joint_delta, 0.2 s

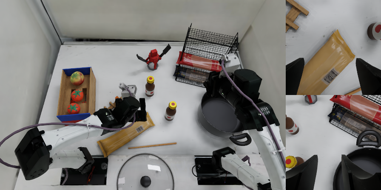R joints 16 49 65 -39 0 0, 269 -226 305, 87 25 -42, 27 -96 0, 36. L joints -54 68 43 -20 -22 -42, 221 70 115, 67 -31 -67, -16 -95 28, 80. Camera -155 46 951, 49 -1 -87, 0 -100 1

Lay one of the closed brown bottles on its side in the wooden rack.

R500500500500500500501 L450487403723468615501
